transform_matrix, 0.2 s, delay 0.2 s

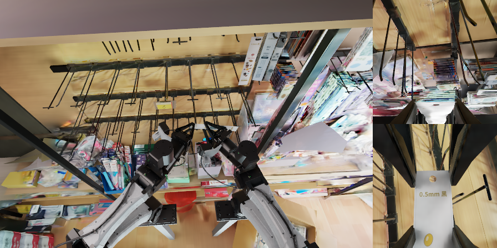R 244 -54 799, 79 61 8, 1 -14 99, 33. L 238 5 808, 83 -56 -8, 0 -14 99, 33. Camera -159 31 1420, 56 -1 -83, -6 -100 -2
right matrix: -0.616 0.005 0.788 0.244 0.779 -0.141 0.610 -0.054 0.114 0.990 0.083 0.799; gripper: 0.033
left matrix: 0.564 0.002 0.826 0.238 0.817 -0.143 -0.558 0.005 0.117 0.990 -0.082 0.808; gripper: 0.033

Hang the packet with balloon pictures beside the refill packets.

right matrix: -0.616 0.004 0.788 0.244 0.779 -0.141 0.610 -0.054 0.114 0.990 0.084 0.799; gripper: 0.028
left matrix: 0.564 0.001 0.826 0.238 0.817 -0.142 -0.558 0.005 0.117 0.990 -0.081 0.808; gripper: 0.054
